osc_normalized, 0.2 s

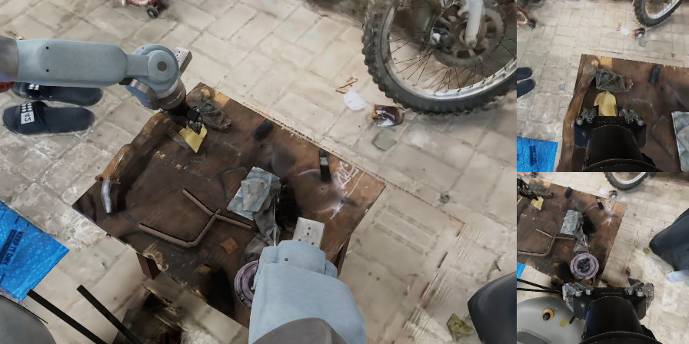R 425 -249 158, 33 11 -94, 34 -94 0, 102. L 674 218 31, 31 5 -95, 14 -99 0, 38. Camera 52 -421 1094, 47 33 -82, 59 -81 1

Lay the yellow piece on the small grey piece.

[0.000, 0.000, 0.000, 0.000, 0.000, 0.000, -1.00, -0.005, 0.007, -0.004, 0.004, 0.015, 0.002, -0.52]
